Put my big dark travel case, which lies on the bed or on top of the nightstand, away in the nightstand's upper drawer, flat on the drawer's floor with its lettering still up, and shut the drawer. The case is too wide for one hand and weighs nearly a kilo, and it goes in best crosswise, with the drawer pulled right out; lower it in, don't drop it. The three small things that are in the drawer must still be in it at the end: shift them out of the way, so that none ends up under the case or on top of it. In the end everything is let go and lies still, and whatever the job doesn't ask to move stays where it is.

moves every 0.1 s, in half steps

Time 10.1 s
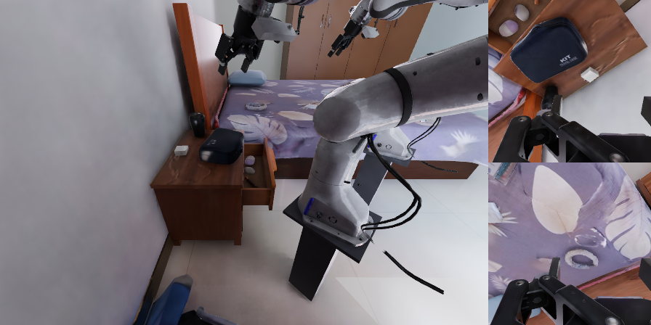C534 R619522545466587535428500431089e713479427 L490524417465588531428496430089e607479323

R481518481499496497460 L516500508495512497500
R460538461499492494460 L531498514491526495500
R430568431496484491460 L551496524486540492500
R408590410493480489464 L563490534483550489500
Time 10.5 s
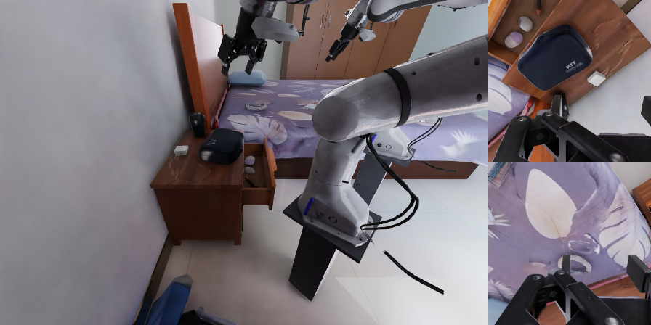C534 R613528539468589532432503427063e713478429 L494526418469590530421494439089e605479321

R393602399493478489473 L568486538482554487500
R390606397493478489482 L570486539481556486500
R387606397493478489491 L567486539482558484500
R389608398493478489500 L566488541480558483500
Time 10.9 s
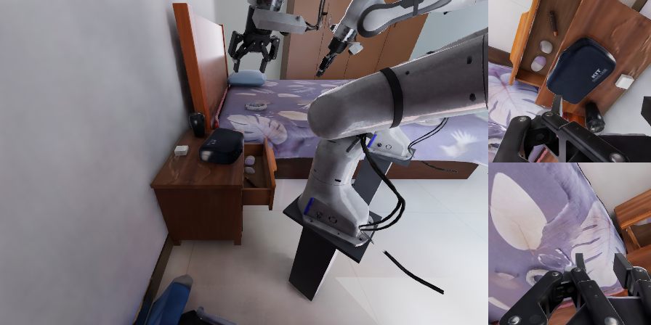C534 R597543523471592526442505418040e712472437 L504525423481594528407493463089e598477317

R389608398491480488500 L565488540480558483500
R386610399490480486500 L565488540477558484500
R384610398491478485500 L560488537479554485500
R382608399491478485500 L553488535481550486500
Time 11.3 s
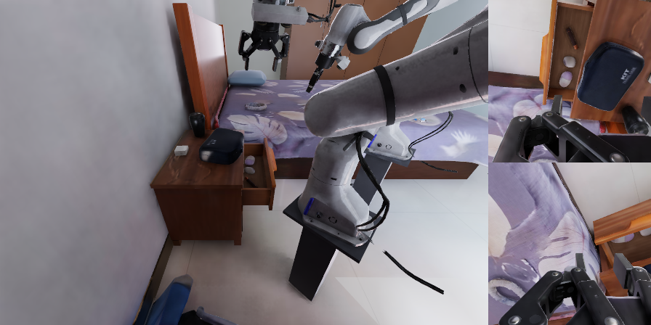C534 R582559507475595520453507412040e700461447 L514525427493597521401495490089e589473316

R378606397488478485500 L536488525487534487500
R375608394488478485500 L520488517492520490500
R373610393486478484500 L509490508495510492500
R371612392488478485500 L507490504499508494500
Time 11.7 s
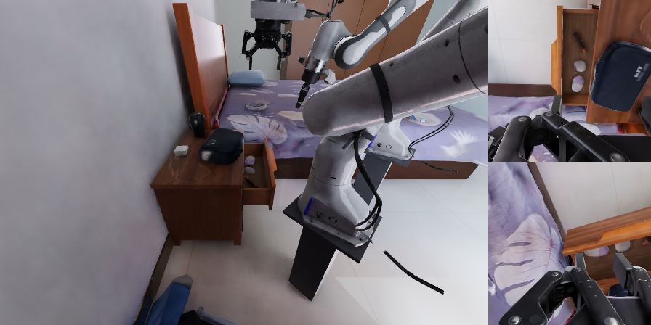C534 R567574491481597514466507406040e678453458 L517524430497598518400497499089e585470318

R372612395489478484500 L507490504499506494500
R372612400489480484500 L508490503499506494500
R371612401489480484500 L508490503500504493500
R368612402488480485500 L507490504500504493500
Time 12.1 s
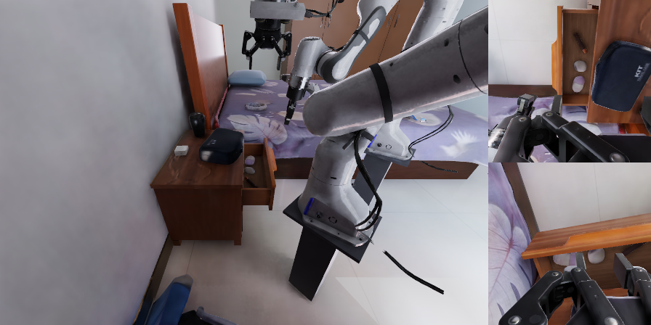C534 R551589475488599509479506403040e652455471 L517524430497598518400497500089e585470318

R367614399488480485500 L507490504499504494500
R369616396489480484500 L507490504499504494500
R377616398490480482500 L507492504499504494500
R380616405492480483500 L507492504499504494500
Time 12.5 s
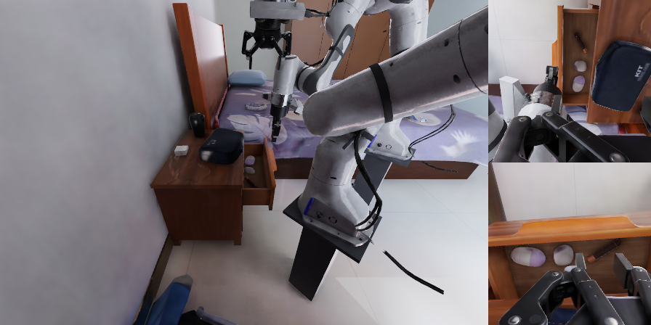C534 R534604459494600501491501400040e626466482 L517524430498598518400498500089e585470318

R399616428495484485500 L507492504499504494500
R417618448497488489500 L507492504499504494500
R441620473503492492500 L507492504499504494500
R460618489503496495500 L505492503
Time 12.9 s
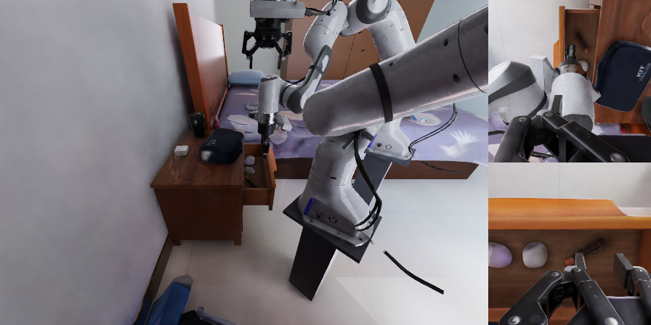C534 R524621449500600498498498400040e609482484 L517524430499598517400499500089e584469318

R478610501 L502494504
R486602503 L501496503
R509576505
R527554505
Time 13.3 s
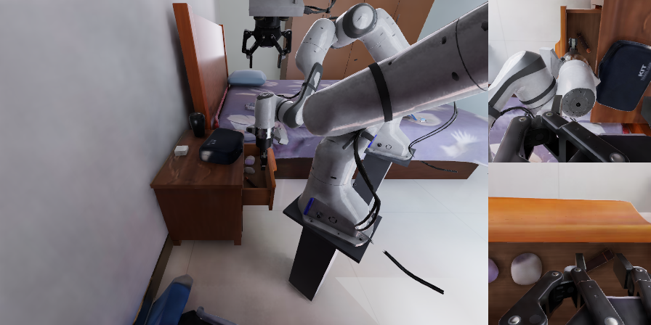C534 R524637449502600498498498400040e602491483 L517523430500599517400500501089e583469319

R553526505
R577508505
R596494508505500503500
R610486512506500501500
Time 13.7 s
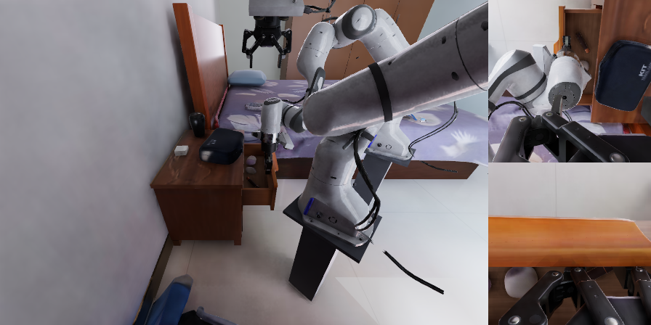C534 R530641447500600497499497400040e602491482 L517523430500599517400500501089e583469319

R628484513507500500500
R635484513507500500500
R638484512506500499500
R638482512506500499500
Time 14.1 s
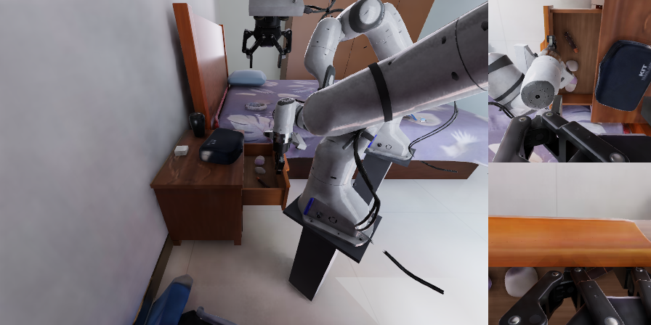C534 R543641447499600497499497400040e606486481 L517523430500599517400500501089e583469319

R622482512506502499500
R606482511506502499500
R587482511
R573482512
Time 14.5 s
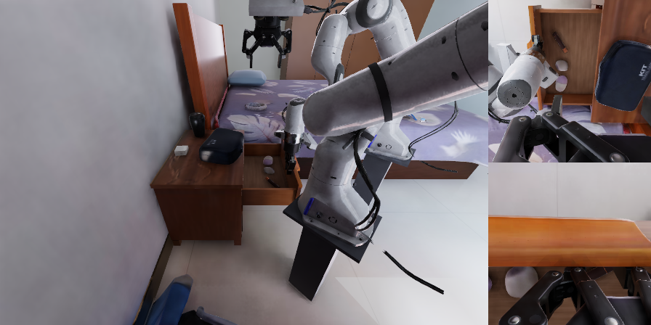C534 R557641447500600498499498400040e609481478 L517523430500599517400500501089e583469319

R564482511
R561482512
R561482512
R561482512
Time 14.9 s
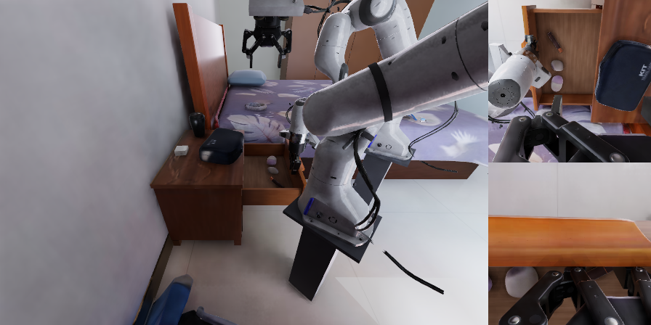C534 R562641447500600498499498400040e610479477 L517523430500599517400500501089e583469319

R551482513
R545482511
R545484511
R545486511
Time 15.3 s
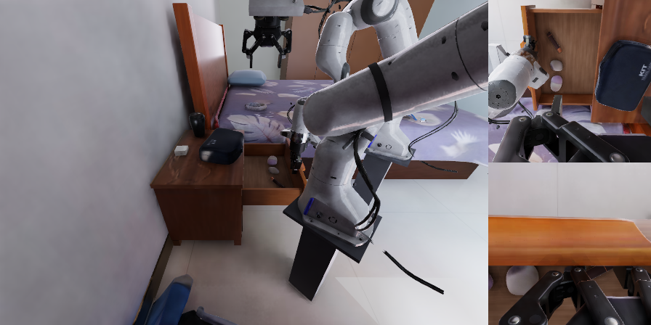C534 R562640447499600498499498400040e610479476 L517523430500599517400500501089e583469319

R545488511
R545488511505500496500
R545488511505500496500
R545488511505500496500
R501506498505496496500
R458526488506492494500
R449536495507476488500
R447542502505460484500
R460546511503450480500
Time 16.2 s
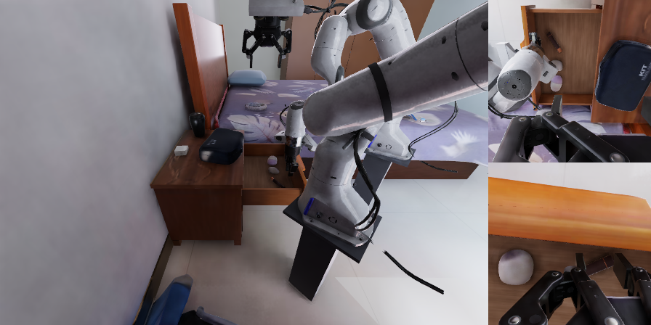C534 R557643447502600502508501400040e608482476 L517523430500599517400500501089e583469319

R472548515501446479500
R478562520500458481500
R485574521500468486500
R488576512497480493500
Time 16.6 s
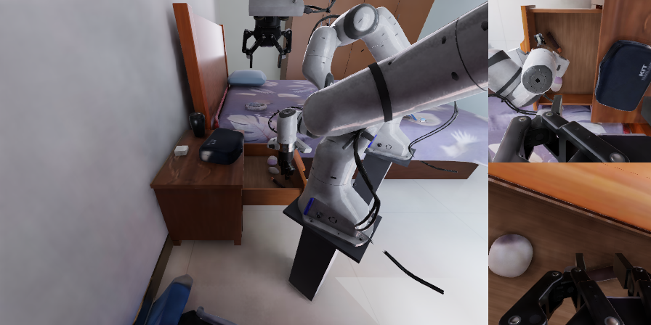C534 R554652449511599504531500405040e602492480 L517523430500599517400500501089e583469319

R491574506497488501500
R461550490496494514500
R429528475491496525500
R398518460492500528500
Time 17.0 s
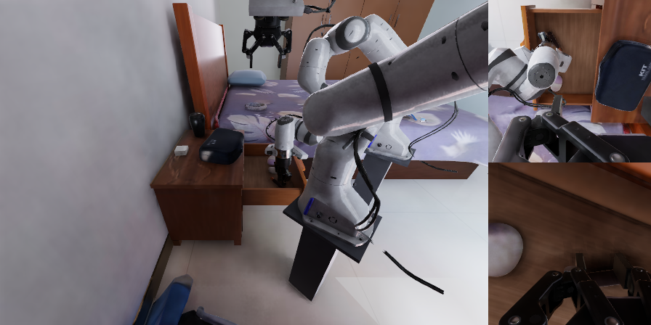C534 R548660447505600500534498406040e597500480 L517523430500599517400500501089e583469319

R380518454494504525500
R369516450495508523500
R365516445494510522500
R368510447488512523500
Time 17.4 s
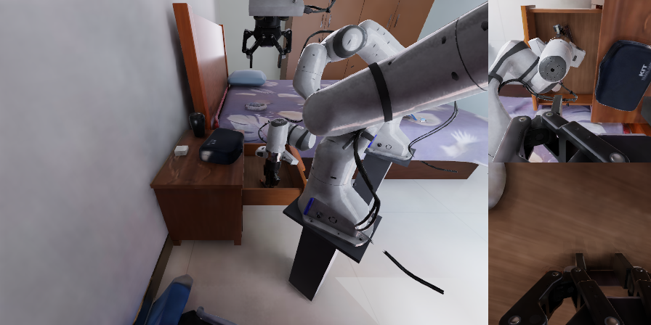C534 R530661439493600496532498405040e594506476 L517523430500599517400500501089e583469319

R372506449485512524500
R383504458485510521500
R393506464484510518500
R412500471486508515500
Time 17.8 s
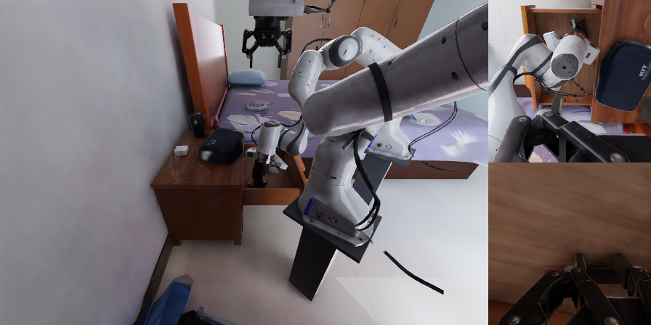C534 R515660434483598491528496404040e592513475 L517523430500599517400500501089e583469319

R428494479487506513500
R480470497490502508500
R528444512493500503500
R579424528498504496500
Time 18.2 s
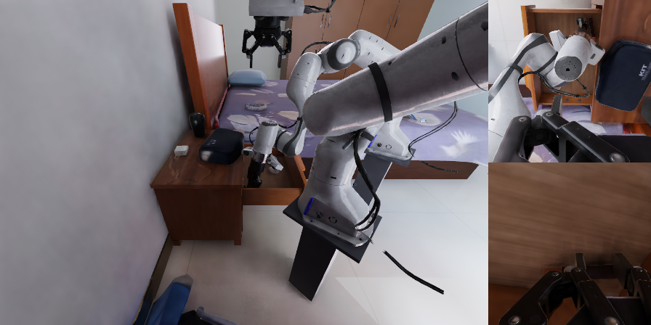C534 R508658432477596486526493404040e592514475 L517523430500599517400500501089e583469319

R623404541501510487500
R657420581505522473500
R680440616510532461500
R693462648512540451500
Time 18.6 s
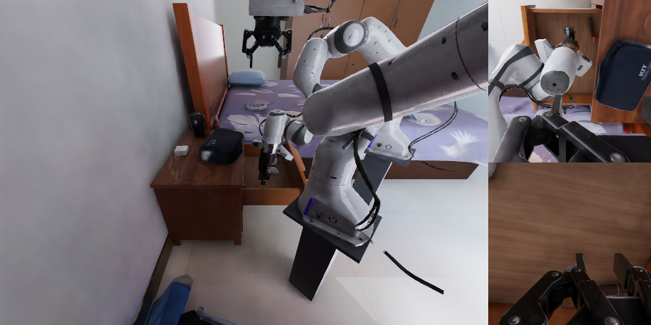C534 R522651440485598489519492402040e596502479 L517523430500599517400500501089e583469319

R698472660513546445500
R685472650511544448500
R671468634509540451500
R625486598507530462500
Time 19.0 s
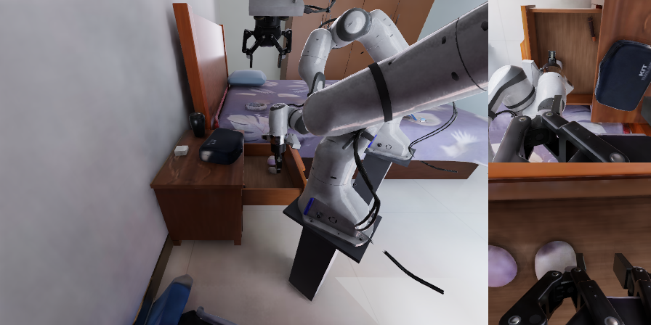C534 R549651466512599496492497400040e603493490 L517523430500599517400500501089e583469319

R581506571505520473500
R546536540503512483500
R527560521501506491500
R492556509501504506500
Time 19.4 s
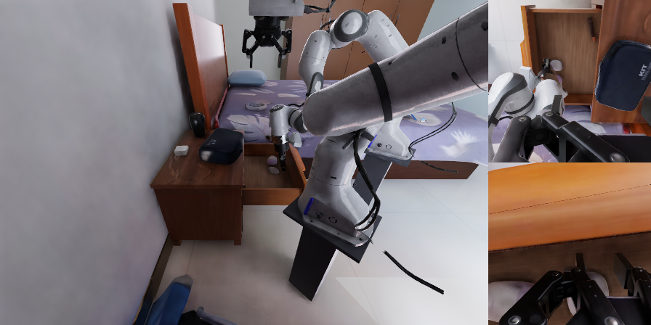C534 R557655473520598496485499401040e603494493 L517523430500599517400500501089e583469319

R456544503503504518500
R416526502507510530500
R391514505512516538500
R373510511513524536500
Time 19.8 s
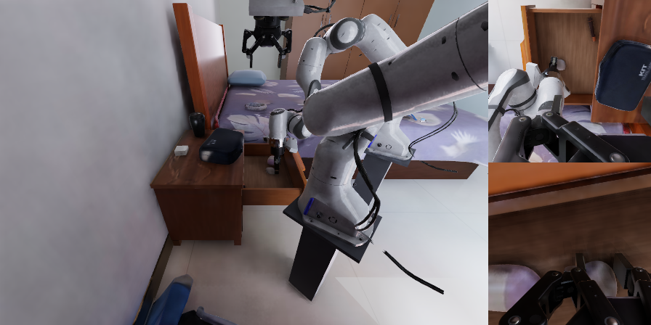C534 R545660473505600497479498402040e599499489 L517523430500599517400500501089e583469319

R364514515512530533500
R358512520513534529500
R357510527512536526500
R365508532510534525500
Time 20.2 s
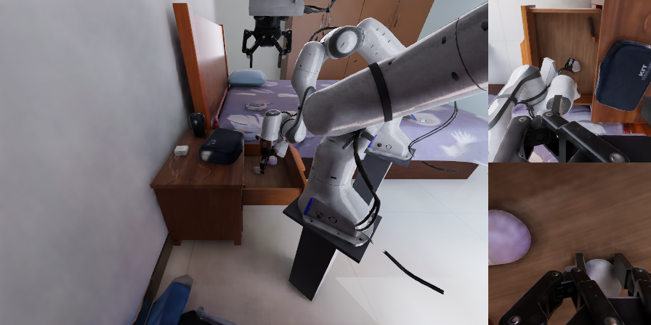C534 R525661476491599504464500407040e596504482 L517523430500599517400500501089e583469319

R376504534510528522500
R389506535509522520500
R398506536507518519500
R433492529506512513500
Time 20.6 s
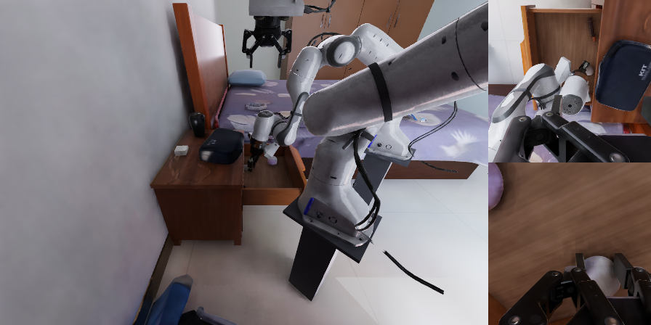C534 R511660480483598509455500410040e593510478 L517523430500599517400500501089e583469319

R466476524504510509500
R519450500502506504500
R559424477
R600414479499498490500
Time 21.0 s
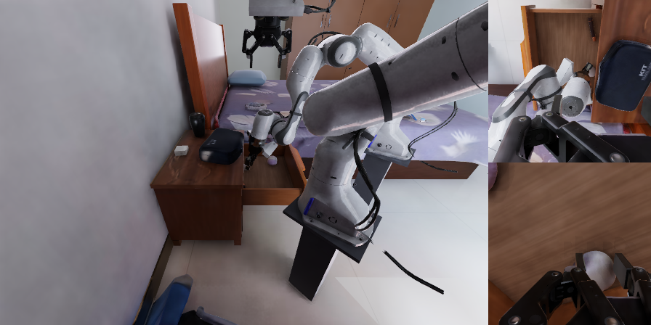C534 R508657480479597510454499411040e594508477 L517523430500599517400500501089e583469319

R630410491497492482500
R671426531493480465500
R705446563488470450500
R722450574484464446500
